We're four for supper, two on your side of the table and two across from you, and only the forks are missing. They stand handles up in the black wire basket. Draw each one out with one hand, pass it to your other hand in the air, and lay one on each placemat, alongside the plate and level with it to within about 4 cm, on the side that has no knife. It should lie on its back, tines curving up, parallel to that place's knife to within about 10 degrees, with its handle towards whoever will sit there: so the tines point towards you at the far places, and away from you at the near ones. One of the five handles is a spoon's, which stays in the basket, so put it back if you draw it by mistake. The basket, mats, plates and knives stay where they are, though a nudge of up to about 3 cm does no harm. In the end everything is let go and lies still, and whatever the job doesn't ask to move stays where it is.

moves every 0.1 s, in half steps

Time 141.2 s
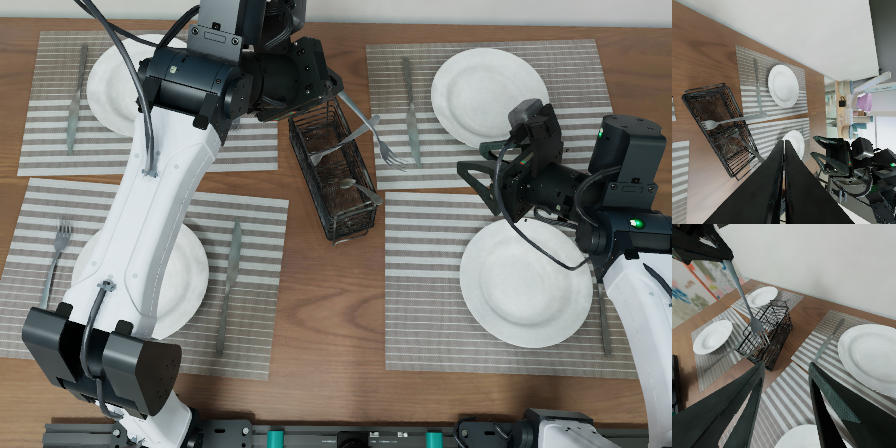C571 R550668330432547557571523566045 L508652346565564541571430494002

R501496494513492500500 L582518490502542481499
R502496492513494500500 L579522491500538485499
R502498492513494500500 L583532492498540486499
R502498492511494501500 L582524494502538486499
R503500495511494501500 L579518495506536483499
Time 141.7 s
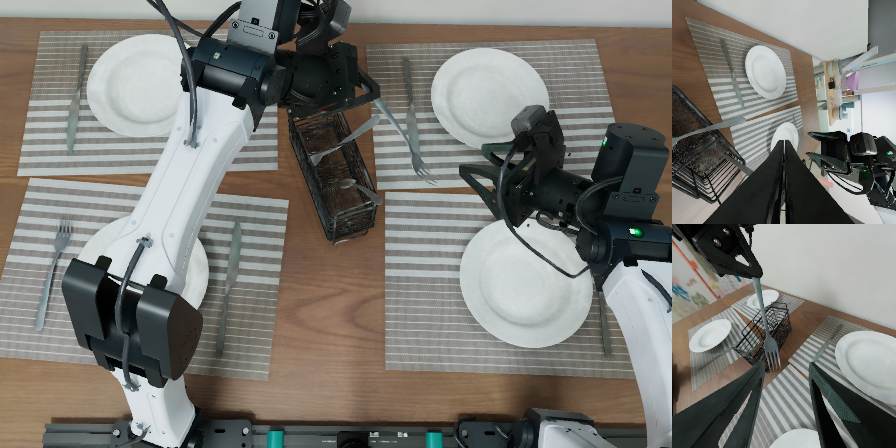C571 R551669330431543558570518569045 L521659348577558525563424483002

R501498494508494502500 L559510488504528486499
R501498494506494501500 L550508488503524488499
R501498494509494500500 L548502491505522489499
R500498496509494500500 L550504492504522491499
R501500494509494500500 L547508489502520492499
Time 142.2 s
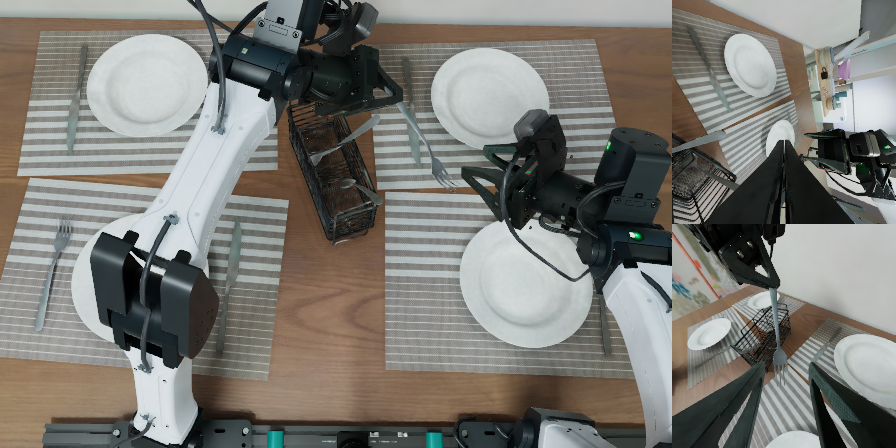C571 R552670330430540559568516571045 L528662349582554517557421477002

R500498496507496499500 L541508488503518493499
R498498495504496500500 L530502487503514493499
R500496496506496501500 L529498489505514494499
R503498495509496500500 L529498489503514493499
R503500495511496501500 L533502491503516495499
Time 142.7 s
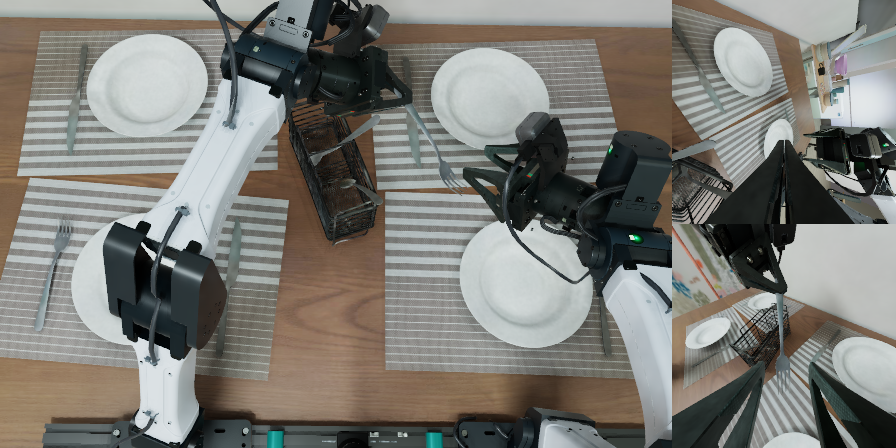C571 R553670330429539559568514572045 L530664349584552514554420475002

R501500494509494500500 L530504487503514495499
R501498494509494500500 L525502485503512495499
R503498495511494501500 L521500483503510497499
R501500494508496502500 L518500484503510497499
R499500493 L518500484503510497499
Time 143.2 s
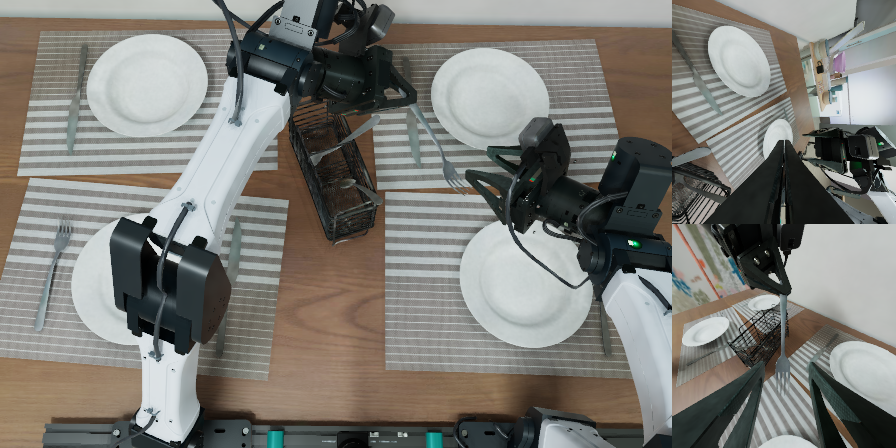C571 R554671330428535560566510574045 L532664349585551512553419474002

R496498494 L517500486502508496499
R498494495 L517500486502508496499
R498494495 L517500486502508496499
R498494495 L516502485501508498499
R499494497 L516502485501508498499
R499494497 L516500485501508498499
R499494497 L516502485501508498499
R499496497 L517502486501508498499
R499496497 L517500486502508496499
R499496497 L517500486502508496499
R499496497 L517502486501508498499
R499496497 L516502485501508498499
R499496497 L517500486501508498499
L517500486501508498499
L517500486502508496499
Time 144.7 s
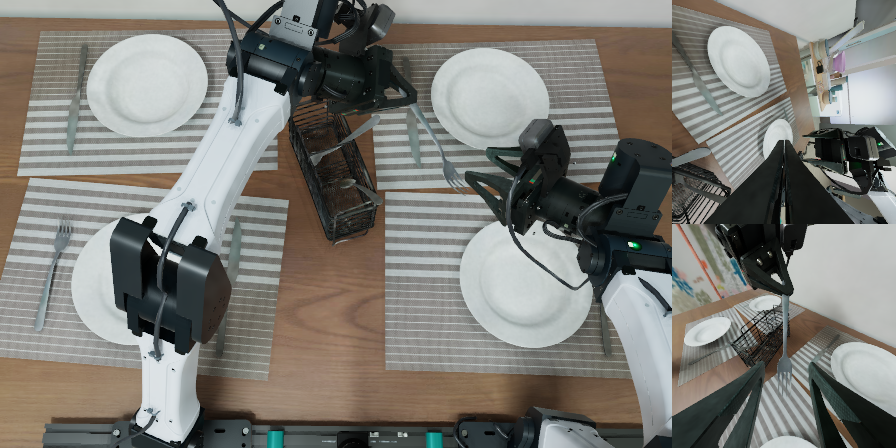C571 R553671329427534559566510575045 L532664349585551512553419474002

L517502486502508496499
L516502485501508498499
L517502483501508498499
L517502483501508498499
L516502485501508498499
L517502483501508498499
L517502483501508498499
L517502483501508498499
R489508506 L517502483501508498499
R479516512499500502500 L516502485501508498499
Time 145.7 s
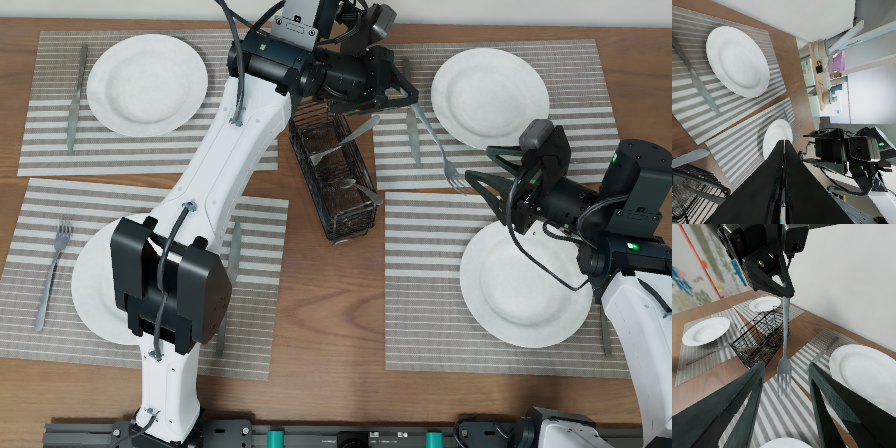C571 R553670330427533560565507575045 L533664349585551512552419473002

R472526518494502504500 L513502486501508498499
R467536520488502503500 L509504491
R476538518485504504500 L504504495
R480534519486506502500 L504504495
R480528519488506501500 L504504495
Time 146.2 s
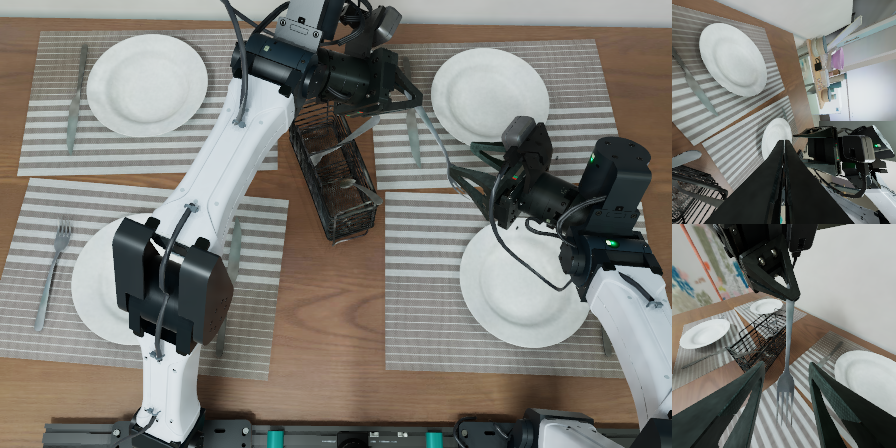C571 R548672332426531559564508576045 L534664348586551510551419471002

R479528521488506501500 L504504495
R484526521489506499500 L504504495
R489526515489506499500 L503504495
R488522516491506500500 L502506496
R487518518493504501500 L501506498
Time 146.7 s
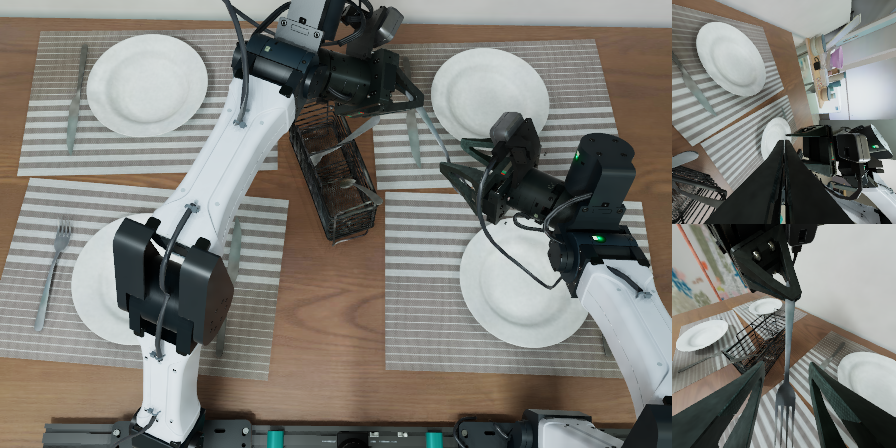C571 R545674334426531560565508576045 L534663348586550510551419470002

R485524517491504500500 L501506498
R486522516491504500500 L501506498
R490516513494504499500 L500506500
R495514511494504499500 L500506500
R496514509494504499500 L500506500
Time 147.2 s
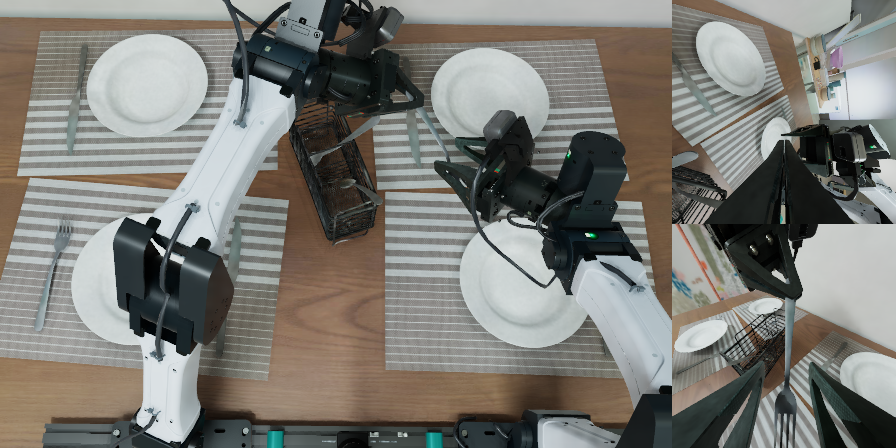C571 R544675335426532559565509576045 L534664348586550510550419470002

R496514509494504499500 L500506500
R496514509494504499500 L501504498
R496514509494504499500 L500504500
R496514509494504499500 L500504500
R496510509494504499500
R497504505
R500498504
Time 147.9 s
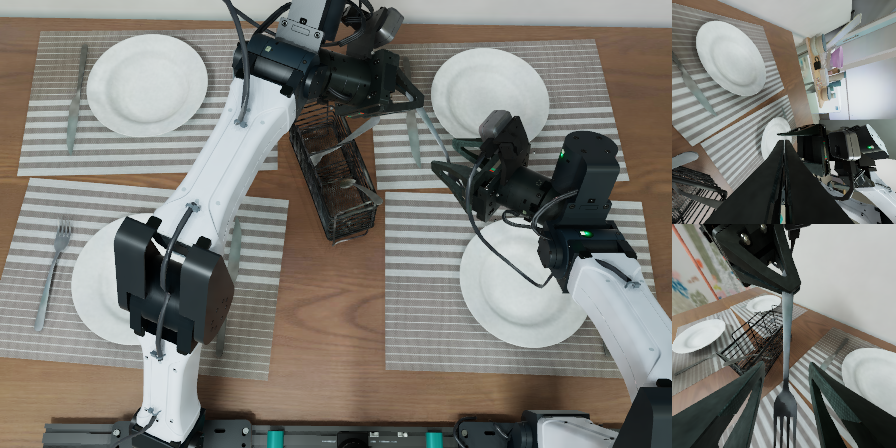C571 R544677336427534560566511574045 L534664348586550509551419471002

R500496504
R498496504
R498496504
R499496502
R499496502
R499496502
R499496502
R499496502
R499496502
R499496502
R498494504
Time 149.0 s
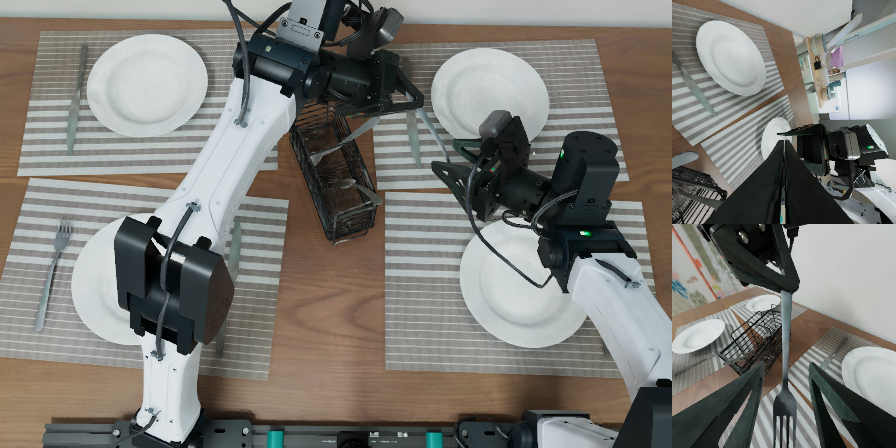C571 R544677336428535560566511574045 L534664348586550509551419471002

R498494504
R498494504
R498492504
R498492504
R498492504502500501460
R498492504502500501460
R498492504502500501479
R500492504502500501495
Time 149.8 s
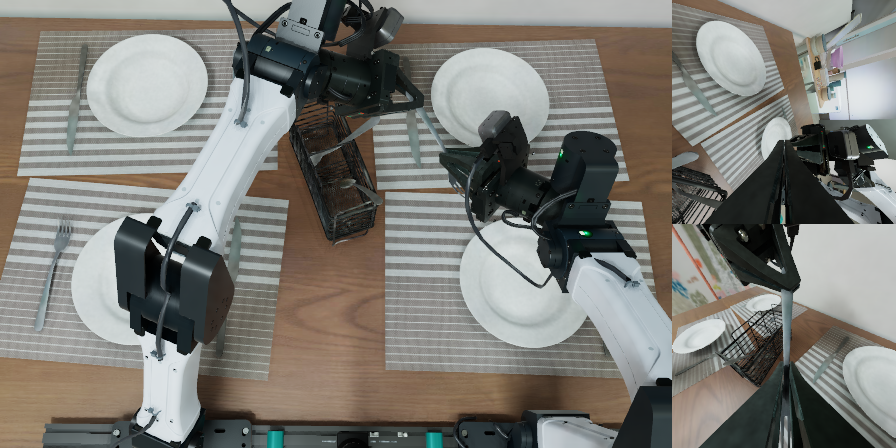C571 R544678336427535559566512574005 L534664348586550509551419471002

R500492504
R500492504
R500492504
R500492504
R500492504
R500492504
R501492503
R501492503
R501492503
R501492503
R501492503
R501492503
R501492503
R501492503
R501492503
R501494503
R501494503 L484490497498500499537
R501494503 L466482493498500499537
L442466497504500500522
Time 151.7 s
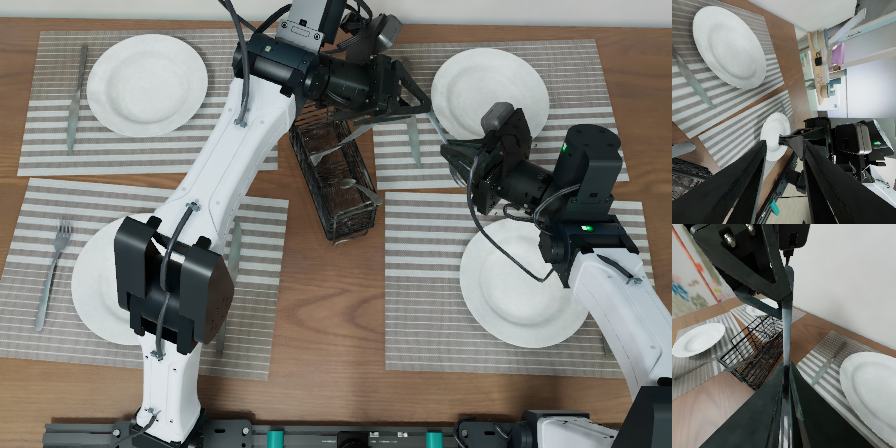C571 R543674337427533560566511574005 L533665345586552505551418474037

R500518491 L421450503513500500500
R501520489 L420436511521498499500
R501520489 L435436516539504501500
R501520489 L457444513552510502500
R515526500494504495496 L465456508559514505500
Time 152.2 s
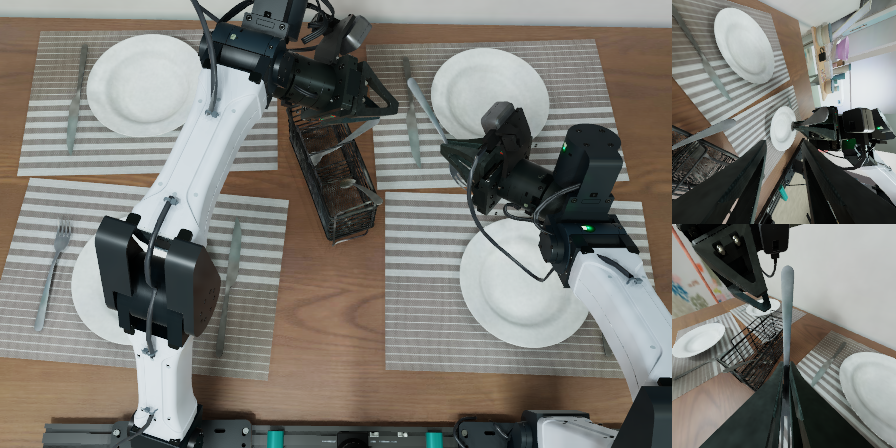C571 R543674338427533560566511574005 L523666345585553504552420468037

R531534510488508492496 L465466508560514508500
R551544524484514488496 L463474509557512511500
R567542540483518485496 L462482511551510513500
R566532544488518483496 L464482512547508513500
R568532545490518484496 L465480514545506512500
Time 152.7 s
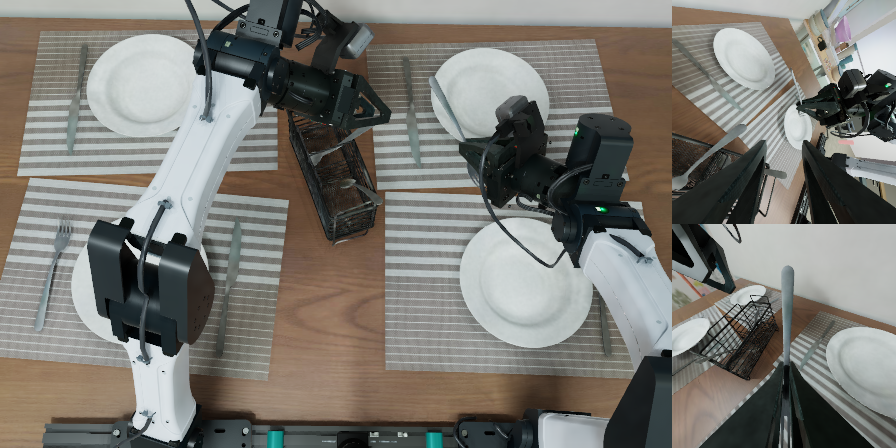C571 R552681342435544561573517566005 L521668345583555506549431447037

R569534545488518483496 L465478514546506510500
R572538544486518483496 L463478514546504510500
R574538545484518482496 L464478512545504512500
R575538543484518482496 L464478512545504512500
R575538543484518482496 L465478514543504511500
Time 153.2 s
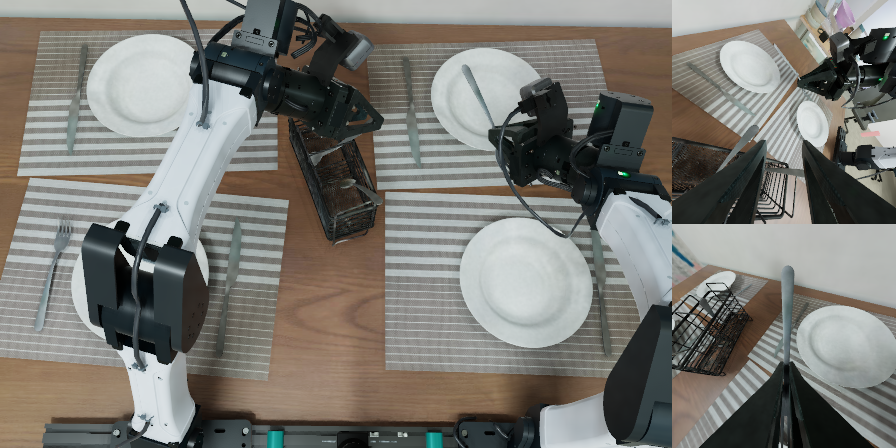C571 R566688351449558563584518552005 L519672346582557510547446430037

R575540543484520482496 L463480514543504511500
R576542544482520481496 L462482515543504511500
R575542542482518481496 L463480514542504513500
R578542541482520481496 L465478514542504513500
R580544542482520481496 L465478514545504512500
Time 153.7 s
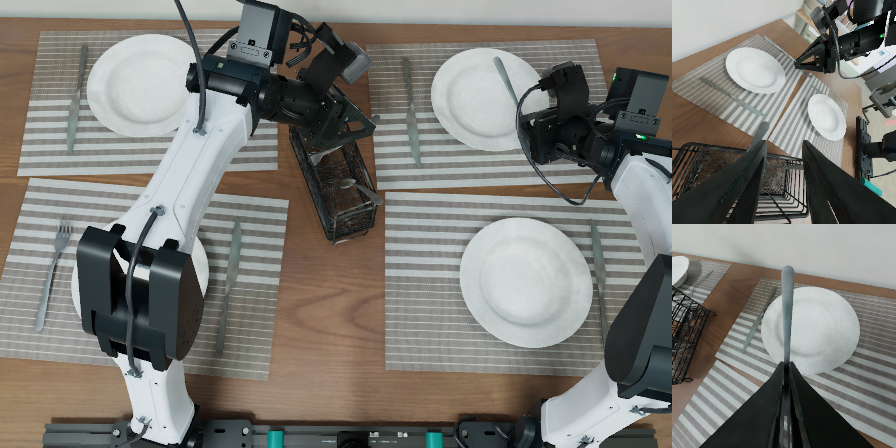C571 R580695360464570561591515538005 L517675346580558514543461419037

R576542540482520483496 L465478514543504511500
R579544539480520482496 L463480514542504513500
R579546539479520484496 L462480515542504513500
R579544539481520484496 L462480515542504513500
R580546537479520484496 L462480515543504511500
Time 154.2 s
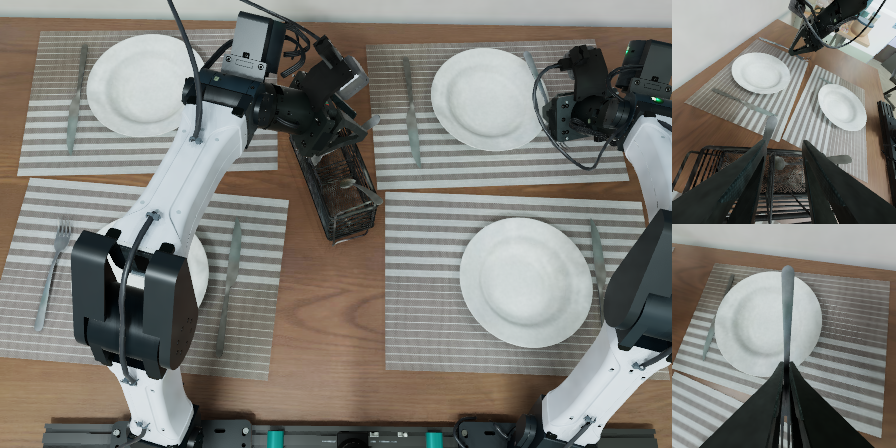C571 R594702369479581555597510524005 L514679347579559519538479410037

R577544534479520484496 L465478514543504511500
R569542532483520485496 L465478514539504511500
R552534520485516489496 L469472514533500511500
R546532515486514491496 L469470514531500510500
R541528512488512492496 L469470514530498507500
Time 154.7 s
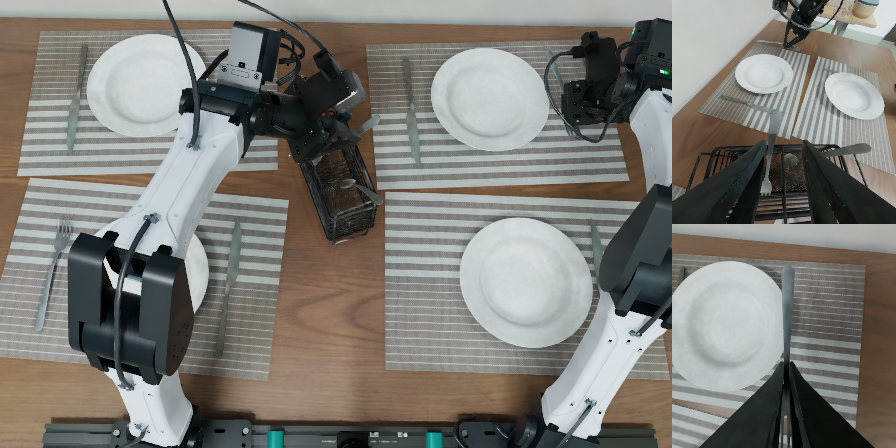C571 R604707375490587548599504513005 L513681347578559522532492406037

R539528511490510493496 L469470514528498506500
R535530505489510495496 L469470514525496507500
R531528504489508495496 L472468513523496506500
R526526501490506498496 L474466514522494506500
R523524502492506498496 L474464514522494506500
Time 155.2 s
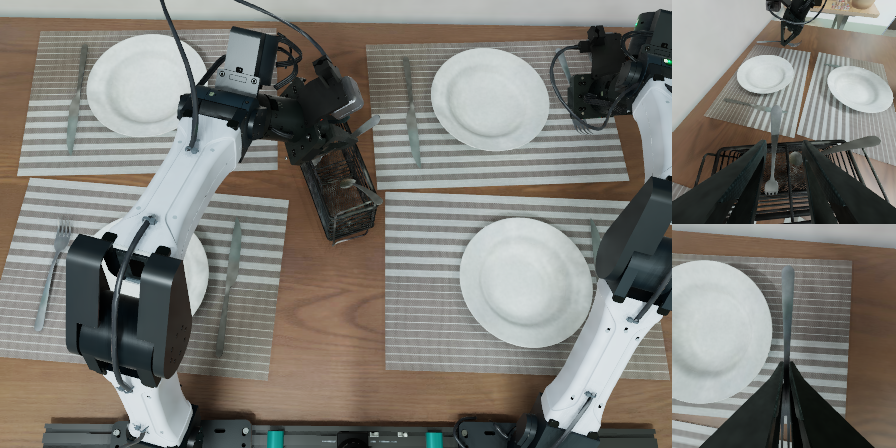C571 R608709378495589546600501509005 L512682347577559523530499404037

R523524502492506498496 L474466514520494505500
R524526500490506498496 L472466513520494505500
R522526499492506498496 L474466514520494505500
R517524497492504498496 L474464514518492504500
R514522493494502499496 L474462514516492503500
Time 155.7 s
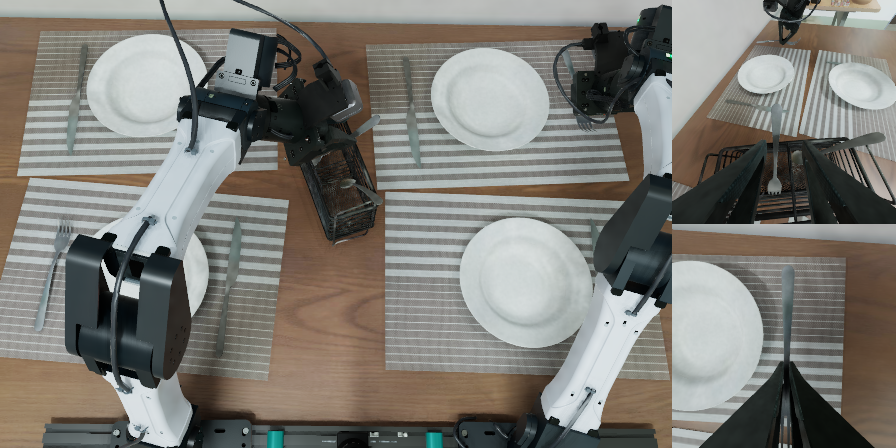C571 R611710379497590544600500506005 L512683347577559524528502404037

R511520494 L474462514516492503500
R510520493 L475462515516492503500
R510520493 L476464513514492502500
R510520493 L476462513514492502500
R510520493 L476462513514490502500
R510520493 L476462513514490502500
R510520493 L476464513514490502500
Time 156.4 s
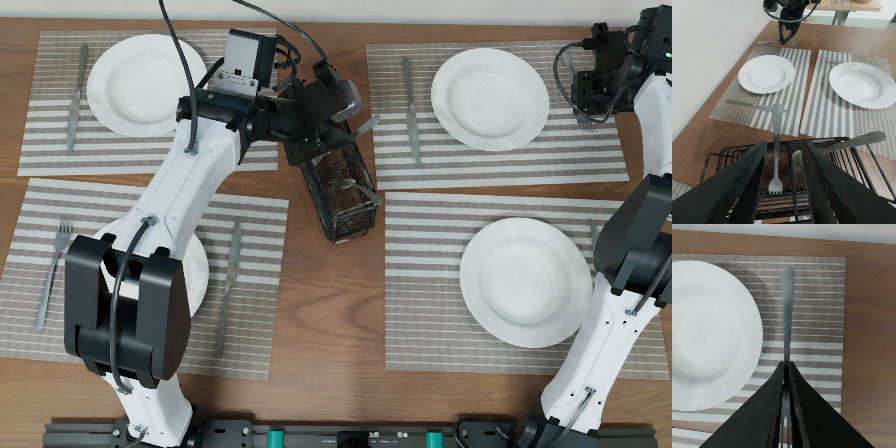C571 R611710379497590544600500506005 L511683347577559524528503404037

R510520493 L476464513514492502500
R508518493 L476464513514492502500
R507516494 L476462513513492501500
R504514495 L476464513513492501500
R504514495 L476462513513492501500
R504514495 L476462513513492501500
R504514495 L476462513513492501500
R504514495 L476462513513492501500
R504514495 L477464511513492501500
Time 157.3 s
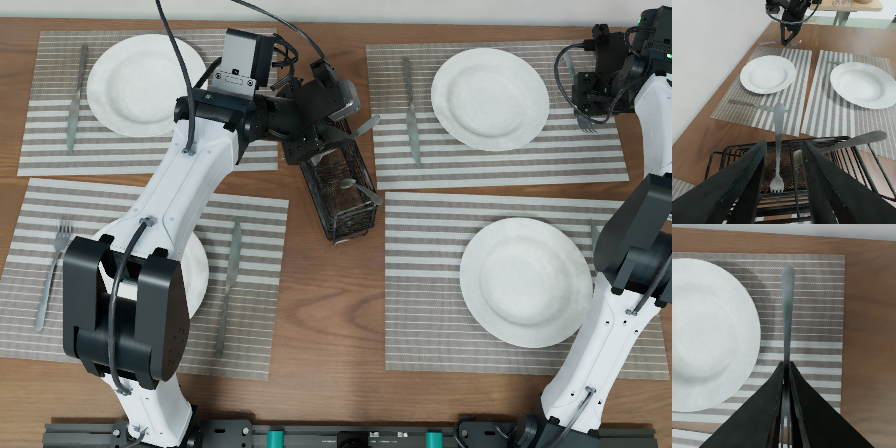C571 R612710379498590543600500506005 L510682348577559526529504404037

R505514494 L482466511513492501500
R504514495 L488476508510494502500
R504514495 L493490506505496503500
R504512495 L493494506
R504512495 L494494504
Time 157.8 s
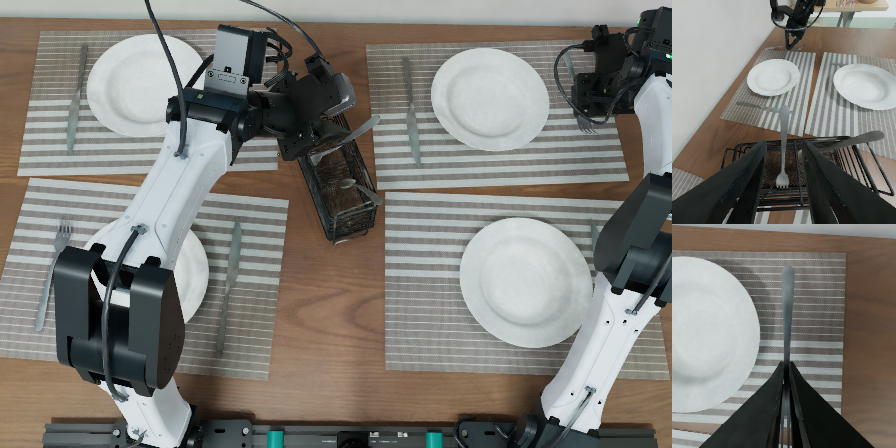C571 R612711379498590543600500506005 L509679349576558529530507405037

R504510495 L494494504
R504510495 L494494504
R504524500499502502496 L507502508503498499500
R502538505501502507496 L519508511503500497500
R501552507502502510496 L533520513500502496500
R494564499499502513496 L539534511495502497500
R489560490496500514496 L537540506490502498500
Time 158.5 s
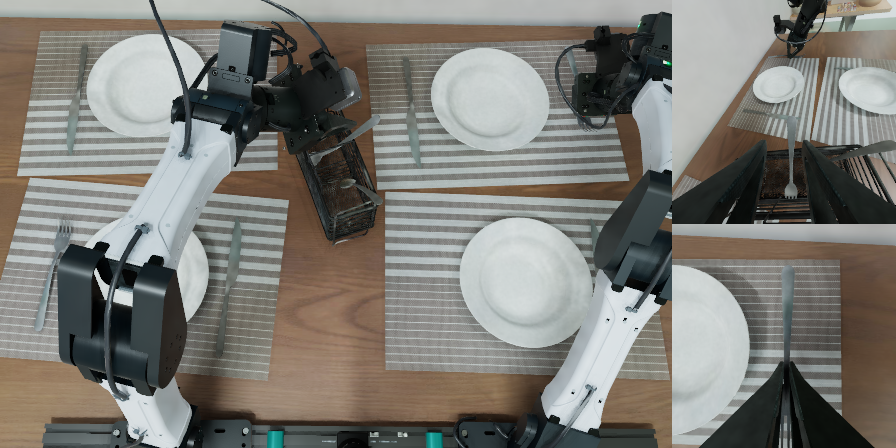C571 R614715382498588547600500504005 L512678351578554532530513405037

R486556487494500513496 L534548507487500499500
R487548490495500511496 L529544509489500499500
R489546490496500509496 L530542507490500502500
R488546488495500511496 L530542507490500502500
R489542486495500511496 L524534509493498501500
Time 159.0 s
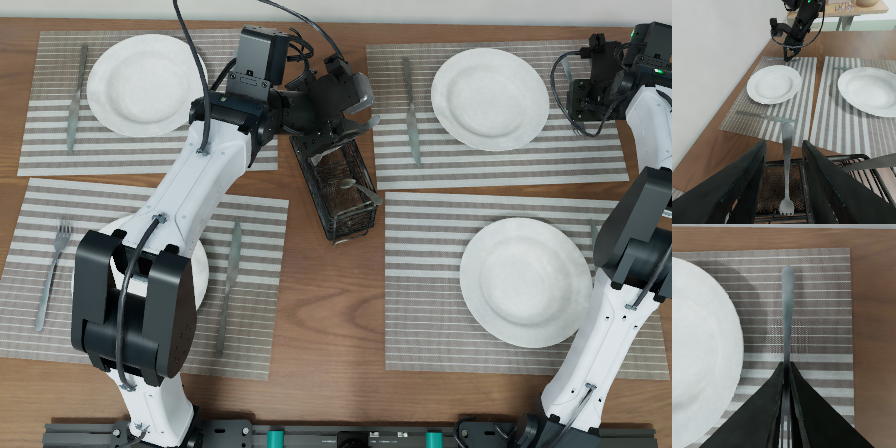C571 R613719383497588548600502504005 L516681352578555530529510405037

R489542486496500509496 L521532512493498501500
R488542488496498509496 L521532512493498501500
R487544485494498508496 L525536512493498501500
R487540485494498508496 L524530511
R489534486494498508496 L518526508
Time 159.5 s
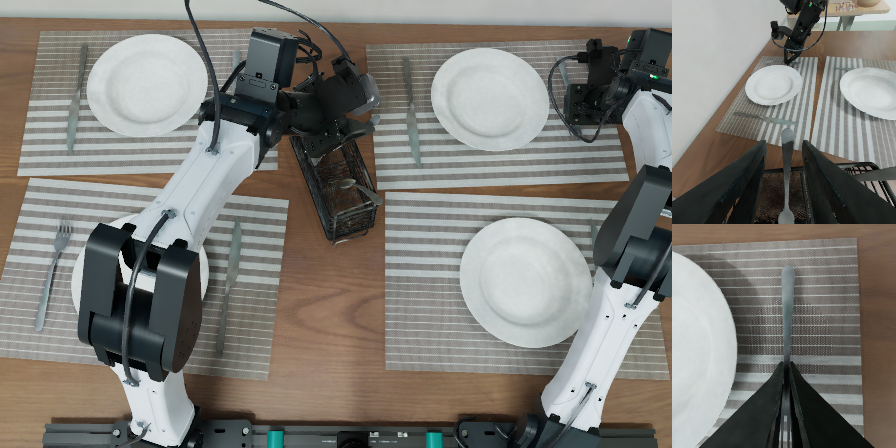C571 R613722383496588548600503503005 L518683353578554530529510405037

R489530486495498506496 L514522509
R489526486495498506496 L512522508
R489526486495498506496 L512522508
R489526486495500506496 L512522508
R489526486495498506496 L512522508
R489526486495498506496 L512522508
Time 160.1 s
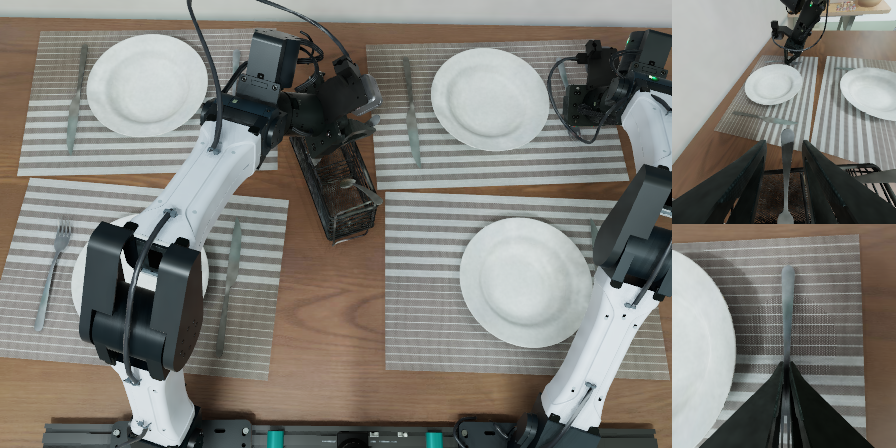C571 R613723383495588548600503503005 L519685353578555529530508405037

R489524486495498506496 L510518507
R489524486495498506496 L507504508
R489524486495498506496 L504494506
R489524486495498506496 L504490506
R489524486495498506496 L502490505
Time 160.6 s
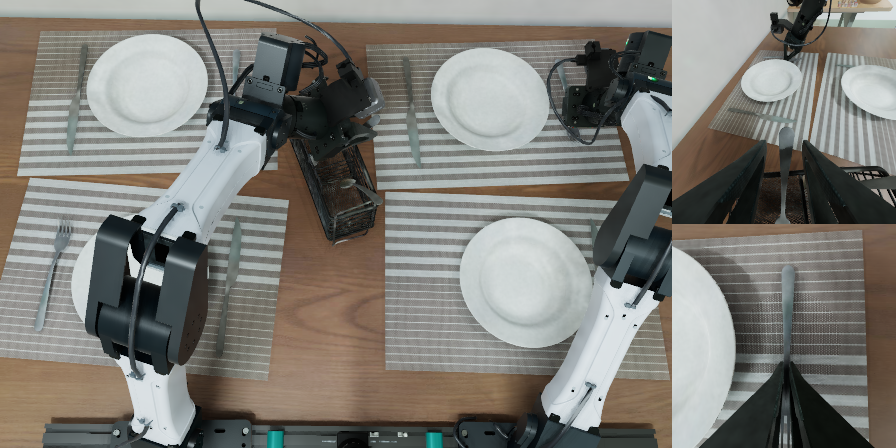C571 R613724382495588547600504504005 L519687353578556528530506405037

R492520490496500505496 L502490505
R494512493 L502490505
R496506498 L502490505
R498504499 L504490506
L503492503
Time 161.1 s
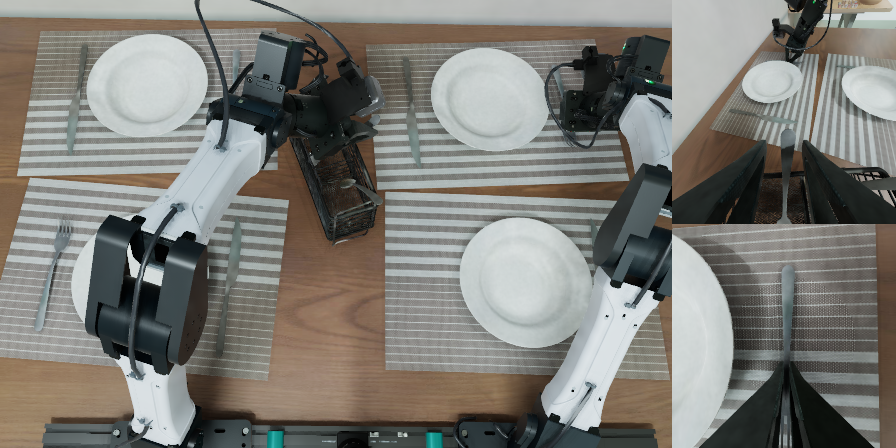C571 R612725381494589546600505504005 L520687353578556529530507405037

L501496503
hold
hold
hold
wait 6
R500500500500498500514 L502500501500500500462
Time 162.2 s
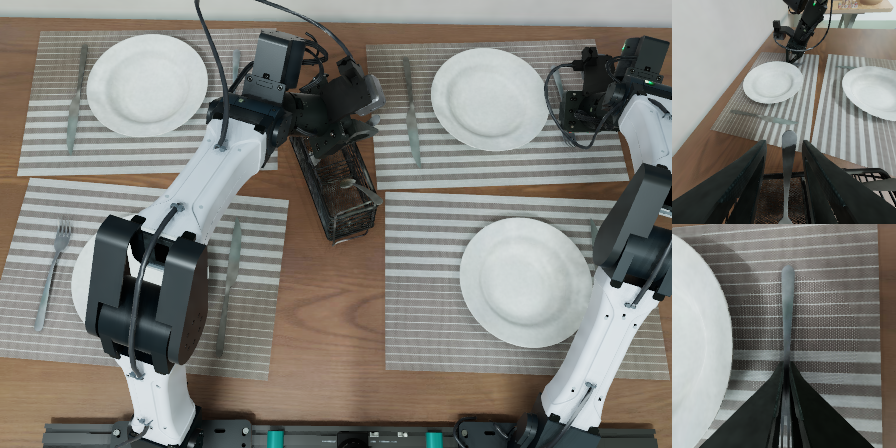C571 R612726381493589546600506503006 L520686354578556529530507405026

R500500500500498500513 L502500501500500500463
R500500500500498500509 L501500498500500500486
L501500498500500500488
L501500498500500500488
L501500498500500500488
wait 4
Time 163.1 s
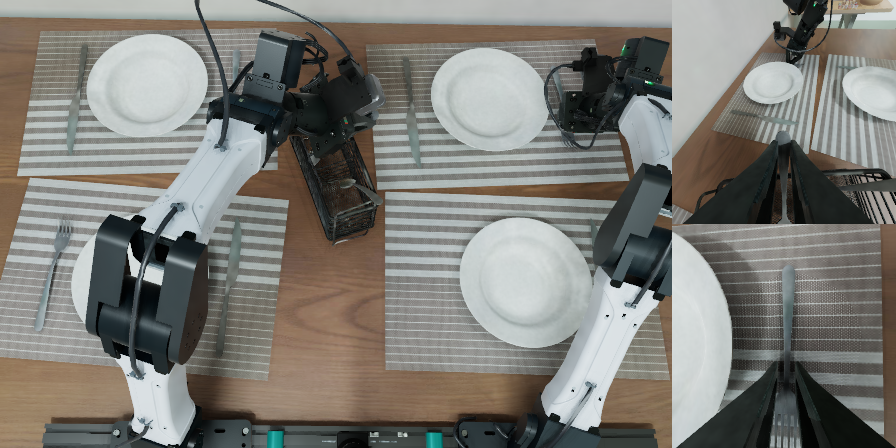C571 R612726381493589546600506504017 L520686354578556529530508405013

hold
hold
R502478501500500500529 L503482499
R505460503500502500529 L507464499
R513420506503502499513 L511434501
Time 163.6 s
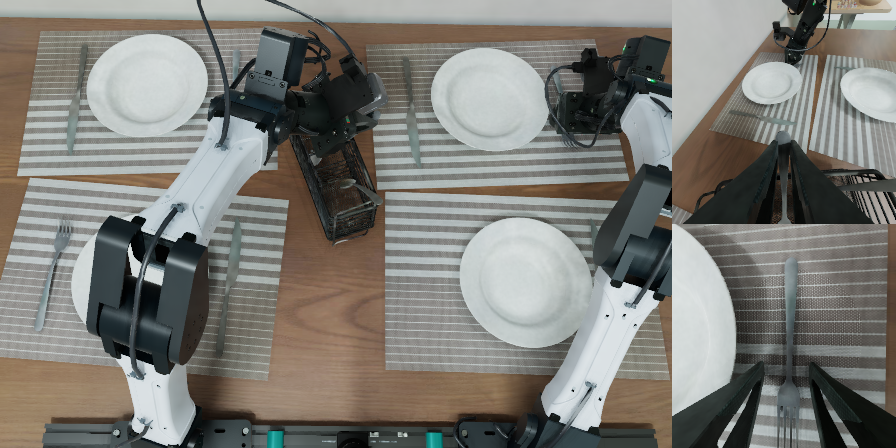C571 R611726379491590543600508504045 L520685353578556528530507405013

R520384514508502497500 L513412506
R499368502509504504500 L512400508505498498490
R475364488508508510500 L511398505508498497490
R447380471508510517500 L510406502506498496490
R437380475511514518500 L508410502505498498490
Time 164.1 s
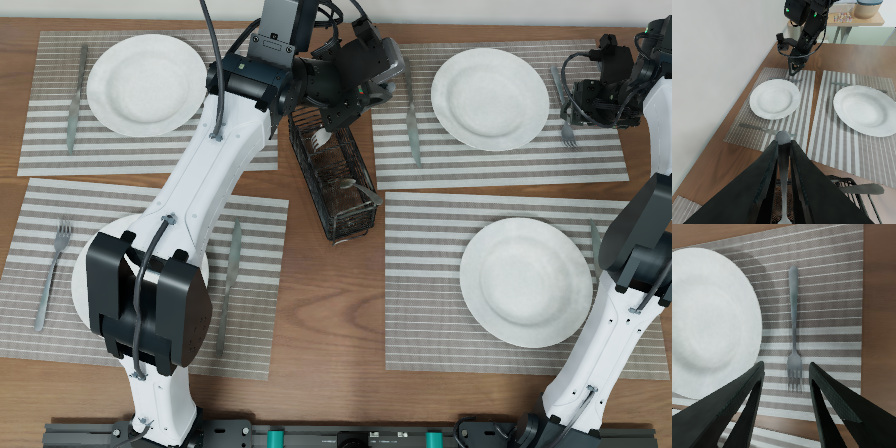C571 R610711374487591538599514499045 L524666354578555529530508405013

R430394465508514521500 L508414502505498498490
R417414459502514523500 L507420499506498496490
R412432452498514528500 L506430496506498496490
R414434451496514527500 L504436495504496495490
R417428451496514527500 L501448483512500492490
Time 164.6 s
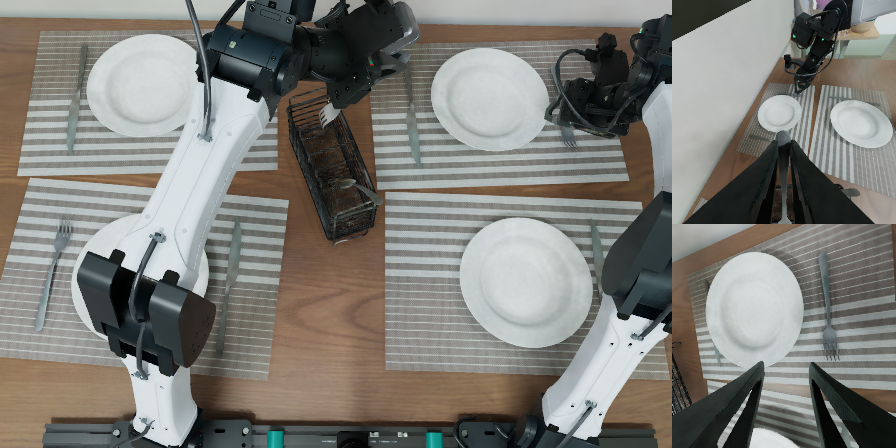C571 R599703366478590537596527491045 L526650353580551532530513406013

R419424451497514525500 L497462468518502489490
R419424451499512526500 L491470452521504488490
R420426450497512525500 L486464434525506485490
R419428447496512527500 L486460425527508484490
R421430448494512526500 L487470423525510485490
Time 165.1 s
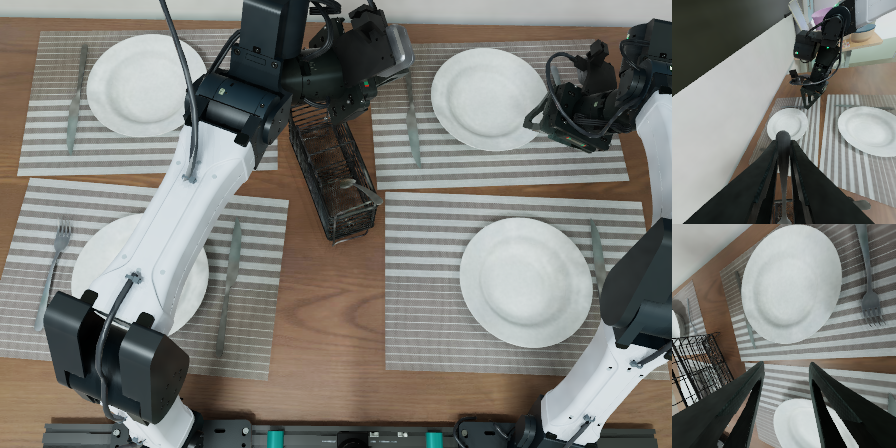C571 R584694355466588533589542481045 L526644347584535540531529409013

R420428445494510528500 L489482424523512484490
R420428445494510528500 L489490424523512484490
R421430446494510528500 L489496424519512487490
R422430444492508527500 L490494422519512487490
R421430441491508529500 L490492422523512484490
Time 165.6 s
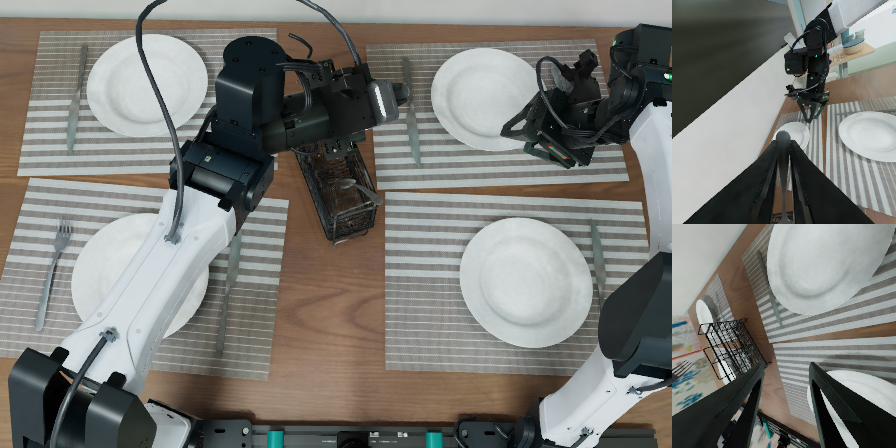C571 R571685346454584528580553472045 L525642336590517541530544415013

R423432442491508529500 L490496422523512484490
R424430440489508528500 L490504422522512486490
R423430438488506530500 L490508422521510488490
R427432440489506528500 L491510425519510487490
R427432438488506530500 L490510422519510487490
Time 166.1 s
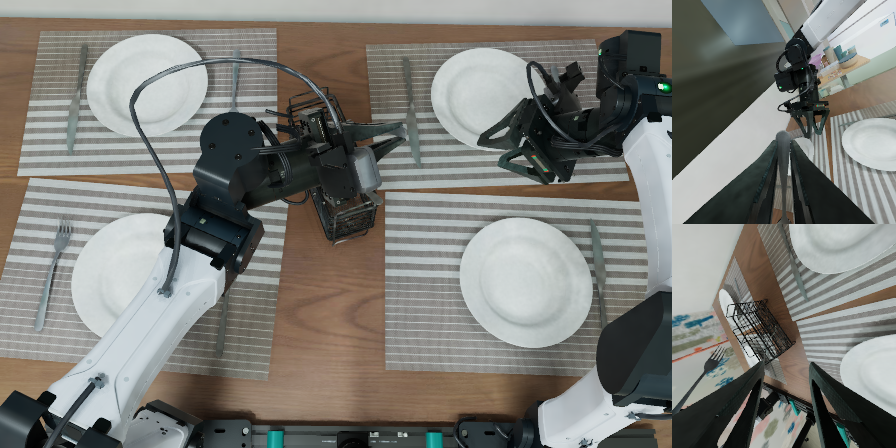C571 R559676336441578522569563463045 L524640322593498537531558425013

R426430437488504530500 L490512422519510487490
R428432436487504529500 L491516425519510487490
R427430435486504531500 L490518427519508487490
R429430434484504530500 L490522431517508488490
R432432433484502530500 L491522434514506489490
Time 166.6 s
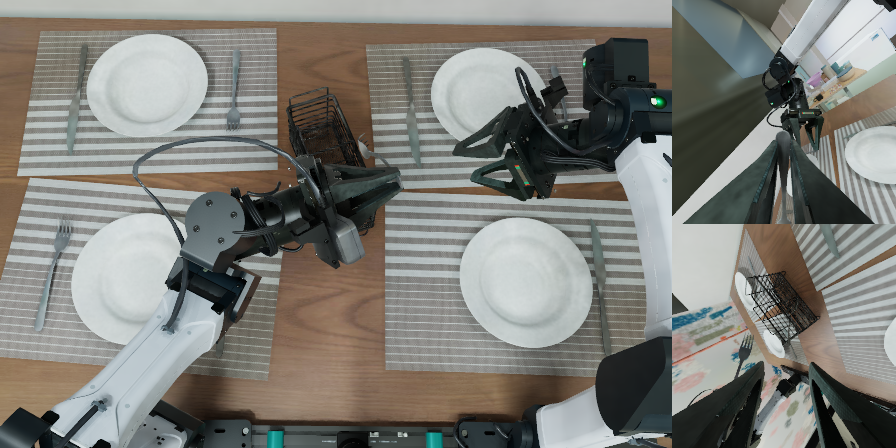C571 R547666326429569516557569455045 L523641308594481528534569435013

R433430431484502530500 L491520443513506491490
R436434433484502530500 L491520452510504492490
R441438437485500528500 L492518461507502494490
R454450448487500523500 L493516472502502496490
R462456454489500519500 L492510479502500496490
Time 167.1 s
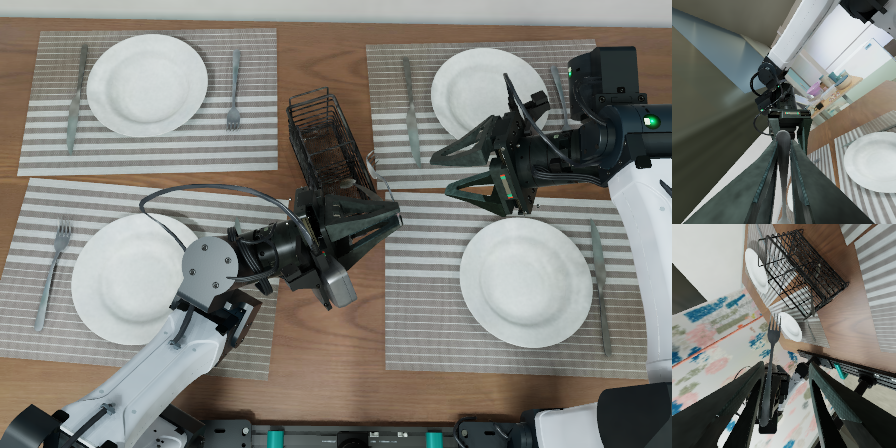C571 R538657318420559511546572449045 L523643300594474522534572440013

R466462455491500515500 L490508484
R468462459491498514500 L492512485501498498490
R472464461494498513500 L491508487
R476468467495498511500 L492506490
R479470468498498508500 L493506492
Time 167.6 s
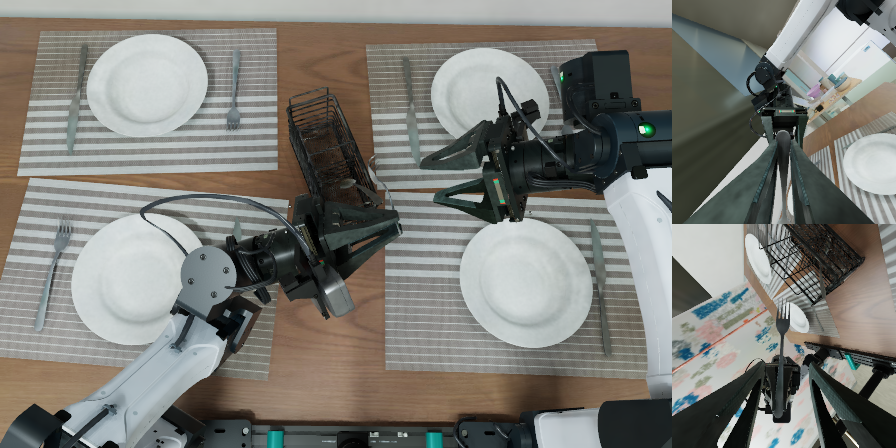C571 R533654314416554508541572444045 L523643298594472520535573441013

R481472469498498508500 L492506494
R481472469498498508500 L491506496
R480472467500498509500 L490506498
R482472467500498509500 L490504498
R485476471501498507500 L490504498
